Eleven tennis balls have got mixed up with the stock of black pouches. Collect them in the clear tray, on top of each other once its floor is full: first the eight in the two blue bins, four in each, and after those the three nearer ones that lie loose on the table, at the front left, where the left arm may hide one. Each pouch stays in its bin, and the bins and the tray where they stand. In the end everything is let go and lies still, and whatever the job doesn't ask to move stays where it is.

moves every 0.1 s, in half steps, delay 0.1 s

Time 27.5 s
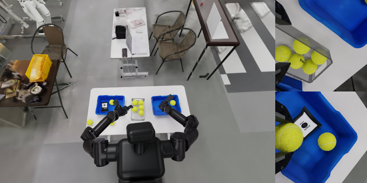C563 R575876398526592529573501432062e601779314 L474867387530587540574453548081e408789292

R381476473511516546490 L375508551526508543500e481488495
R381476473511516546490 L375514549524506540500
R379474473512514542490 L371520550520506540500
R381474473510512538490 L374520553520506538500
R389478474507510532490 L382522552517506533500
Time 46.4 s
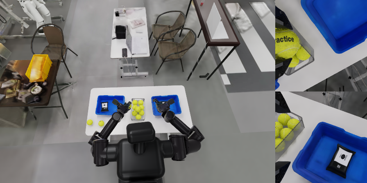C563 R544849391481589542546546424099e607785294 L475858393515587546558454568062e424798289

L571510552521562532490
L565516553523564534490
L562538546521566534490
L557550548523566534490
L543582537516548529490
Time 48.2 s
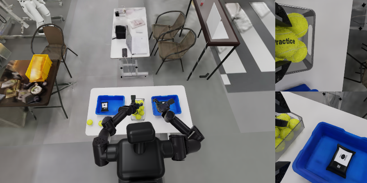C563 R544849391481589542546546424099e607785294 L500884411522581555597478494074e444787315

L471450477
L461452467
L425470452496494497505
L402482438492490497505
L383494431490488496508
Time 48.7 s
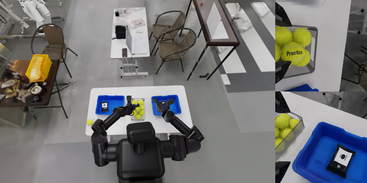C563 R544849391481589542546546424099e607785294 L487874402521582554597477497076e423788306

L383496431489486494506
L381502431487482494500
L379502430487480494500
L379502430487478494500e433480427
L379502432487478494500e441474428
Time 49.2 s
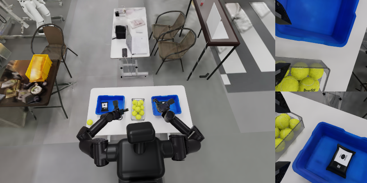C563 R544849391481589542546546424099e607785294 L457874385518586548595472515082e401784290

L380504428485478494500
L377504430485478494500
L377502432485478494500
L375502432485480496500
L377504432486482496500
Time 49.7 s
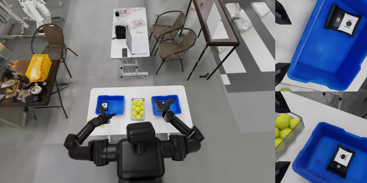C563 R544849391481589542546546424099e607785294 L426875367515591539588470537082e386774275

L375506432488482496500
L383514435490484498500
L388518440490486498500e482464475
L424524458492492499500
L447526475496494499500
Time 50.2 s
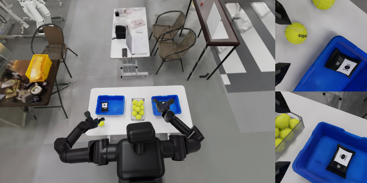C563 R544849391481589542546546424099e607785294 L399877352514594532581470551082e379762268

L481516491
L495508495
L504502499
hold
hold
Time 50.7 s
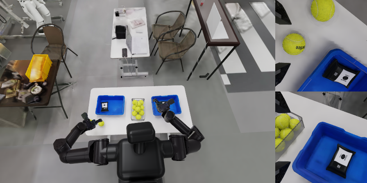C563 R544849391481589542546546424099e607785294 L394880350514594532580471553082e379763268

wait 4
L504520503
L509538509
L516562515
L517576523
L515566519
L510548516
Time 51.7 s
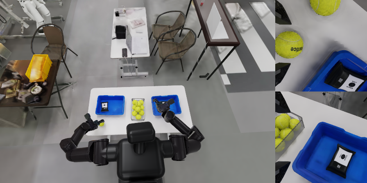C563 R544849391481589542546546424099e607785294 L397894353514594531580471552082e385773271

L500520512500500500469
L501500504500500500469
L497494504502498502474
L496496501500498500489
L498498502500500500489
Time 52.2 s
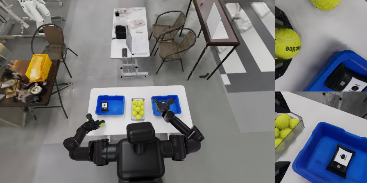C563 R544849391481589542546546424099e607785294 L398898354514594531580471553062e388777274

L495496505500500500489
L497496504
L497498504
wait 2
L500476500
L502454500
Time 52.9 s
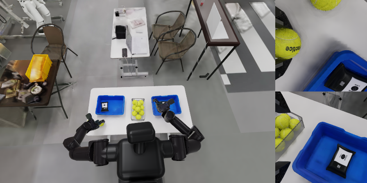C563 R544849391481589542546546424099e607785294 L398897354514594531580471553062e388776274

L534432517502496500490
L568424531502494498490
L606428545506490491490
L613436554506484491490
L625446556506482489490
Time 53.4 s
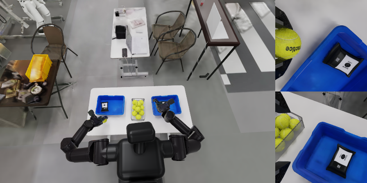C563 R544849391481589542546546424099e607785294 L411881361513593533575469559062e386774271

L630450561506480487490
L630454561506480487490e563568512
L629450565506480487490e576572518
L629450565506478487490
L627450567506478489490
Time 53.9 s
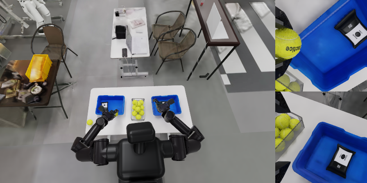C563 R544849391481589542546546424099e607785294 L442869376514591539559461570062e399787274

L622454560506484489490
L617458555506488491490
L585468542503492494490
L564476530503496496490
L526490516
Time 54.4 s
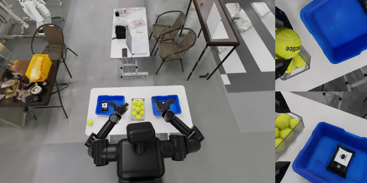C563 R544849391481589542546546424099e607785294 L468859388515588544547454576062e417797283

L514496504
hold
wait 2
L523504494498506500490
L547510485498512502490
L586518469493532505490
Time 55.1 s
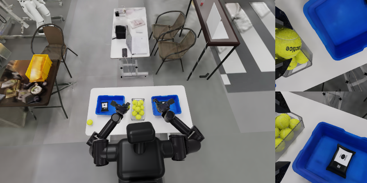C563 R544849391481589542546546424099e607785294 L471859389515588544547454575062e420798285

L612526459489548508490
L624538459488556510490
L626550459488560510490
L607570466491542509490
L583584475495522505490
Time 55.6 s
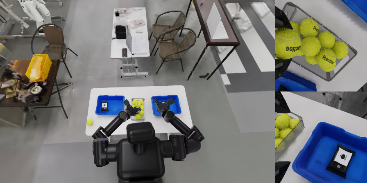C563 R544849391481589542546546424099e607785294 L501869379524593527578465551062e429797296

L548578479498510502490
L520564487
L503532496500500502514
L503510496500500502513
L502500500500500500511
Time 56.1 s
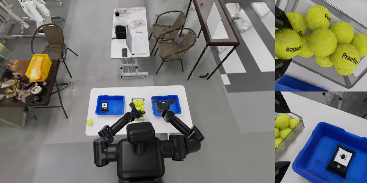C563 R544849391481589542546546424099e607785294 L509884376524594524582467546067e438797300

L502500498500500500505e495496507
Le495496507
hold
hold
hold
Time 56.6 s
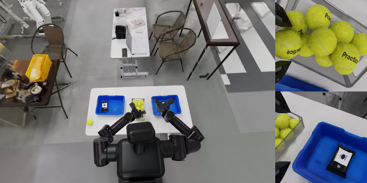C563 R544849391481589542546546424099e607785294 L510883376524594524582467546074e437796300

hold
L493478493
L483454491
L446438483
L413434476500496500500
L379454473500492502509
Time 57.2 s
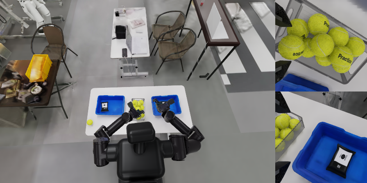C563 R544849391481589542546546424099e607785294 L502874373523594524582468547074e428796297

L369472473502492500509
L354492473502490502507
L354500473502490502500
L356506473500490502500
L354510475499488504500e430460440
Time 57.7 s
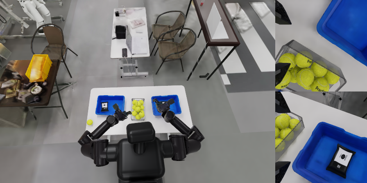C563 R544849391481589542546546424099e607785294 L468869367521594527579467552082e404789283

L354512475501488504500e438458442
L355512471500486502500
L352512473499486504500
L350512474501488504500
L350512472499488504500
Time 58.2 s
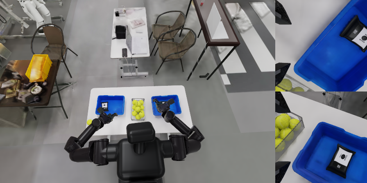C563 R544849391481589542546546424099e607785294 L432871362516594531573468560082e388776271

L349512472499486506500
L349512472499488506500
L349514470499488504500
L348514474499488504500e486472488
L349514472499488504500e493486495
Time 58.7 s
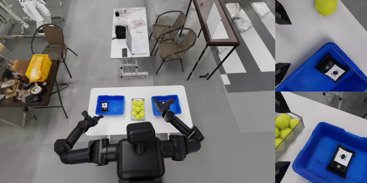C563 R544849391481589542546546424099e607785294 L395873356511594533568469567082e379763266

L358518478499490504500
L363522480499492504500
L406526493500492502500
L439530499500494502500
L479518505
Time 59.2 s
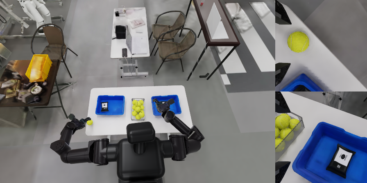C563 R544849391481589542546546424099e607785294 L364879351506594534564470571082e379763268

L491504503
hold
hold
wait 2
L505522505
L508540511
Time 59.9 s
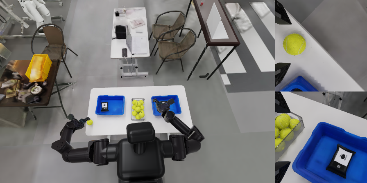C563 R544849391481589542546546424099e607785294 L362881352506594534564470571082e381766271

L513562520
L512576528
L512566526
L509546522
L498518512500498500468
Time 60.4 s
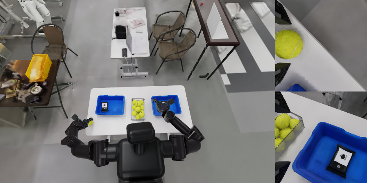C563 R544849391481589542546546424099e607785294 L365896356507594534564470571082e390776282

L499500504500498500468
L498496502500500500474
L498498502500500500489
L498498502500500500489
L500500502500500500489
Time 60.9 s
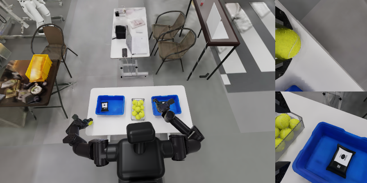C563 R544849391481589542546546424099e607785294 L365897357507594534563470571063e392777285

hold
hold
L502478498
L505454497
L533436507
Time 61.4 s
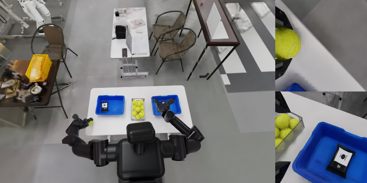C563 R544849391481589542546546424099e607785294 L366895357507594533563470572063e390776283

L568430517502500498490
L609440529505500495490
L619450531503498496490
L634458535503496494490
L635462542505496493490e525538482
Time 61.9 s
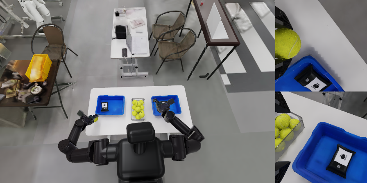C563 R544849391481589542546546424099e607785294 L387880363507593535560468573063e386773270

L637466542506496491490e536550489
L633464545507494491490
L633464545507494493490
L635466544505494493490
L638464546506494491490
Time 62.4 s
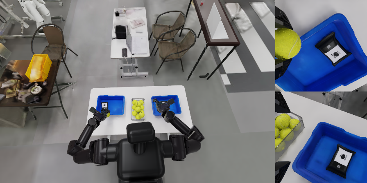C563 R544849391481589542546546424099e607785294 L420871373510592539554462575063e395784270

L634462548507494491490
L635462546505496493490
L637464544505496493490
L631464545505496493490e587542536
L619468539503498494490e585534536
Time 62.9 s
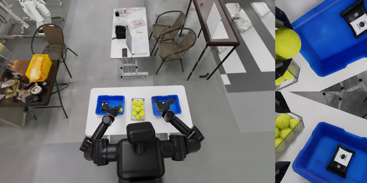C563 R544849391481589542546546424099e607785294 L453863384513589543548456576063e411795277

L588476530
L561482522503498496490
L526492512
L510498504
hold
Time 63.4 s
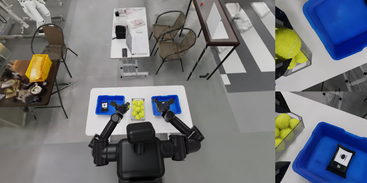C563 R544849391481589542546546424099e607785294 L470858390516588545546453576063e424800283

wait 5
L507504493499510508490
L514508486498520514490
L523510479499534522490
L524512477499544530490
L526514476498552536490
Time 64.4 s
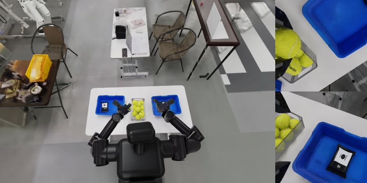C563 R544849391481589542546546424099e607785294 L474860387512590541564461566063e423798286

L524516477498556540490
L521516481498558540490
L521516483498558540490
L519518483498558540490
L523518481498558540490
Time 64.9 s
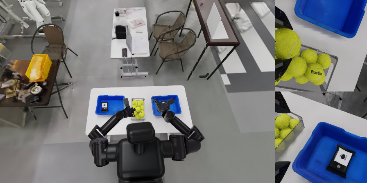C563 R544849391481589542546546424099e607785294 L480865381499593536597492525063e422793297

L523524481498558540490
L525528482498558540490
L528552478498540528490
L532572475500522514490
L518574475497510508490
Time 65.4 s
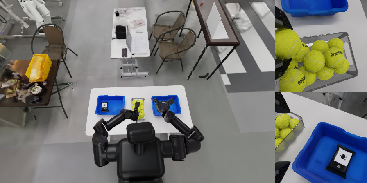C563 R544849391481589542546546424099e607785294 L486874376487591539596522482063e429790308

L509560481
L501530494500500500514
L501510494500500500513
L501502496500500500511
L498502498500500500505
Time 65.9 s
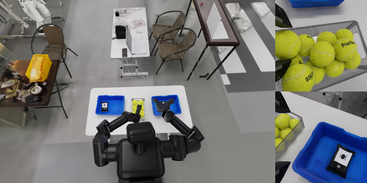C563 R544849391481589542546546424099e607785294 L488883374486591539595523479072e433792307

hold
L499502496
L498502498
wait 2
L501476496
L501452492
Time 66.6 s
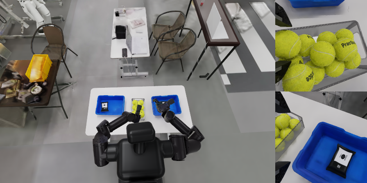C563 R544849391481589542546546424099e607785294 L488882373486591538595524479074e432792306

L479428507500480486506
L452418519502460472506
L432428532504444462516
L437442527503438456513
L435454526503436456518
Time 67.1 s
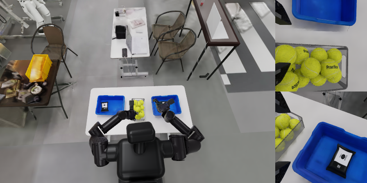C563 R544849391481589542546546424099e607785294 L479866376494593536600503509084e420792300

L439460525505438458513
L439462525503438458508
L437462525503438456500
L431462528502440460500
L431462528502444462500
